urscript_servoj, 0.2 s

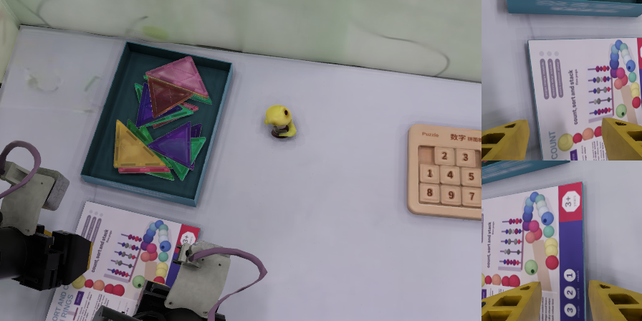R joints 77 95 53 -26 27 83, 154 92 59, 53 22 -82, -11 -94 -32, 34. L joints 26 66 34 -49 29 32, 200 239 64, 33 -38 -86, -20 -92 33, 52. Camera 56 -2 817, 35 4 -94, 11 -99 0
servoj([1.3385, 1.6552, 0.9237, -0.4482, 0.4776, 1.4468]) # right
rq_move(164) # right
servoj([0.4558, 1.1494, 0.5879, -0.8579, 0.5039, 0.5529]) # left
rq_move(115) # left

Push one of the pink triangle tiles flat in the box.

rq_move(163) # right
servoj([0.3342, 1.2397, 0.6562, -0.7388, 0.3974, 0.4619]) # left
rq_move(116) # left
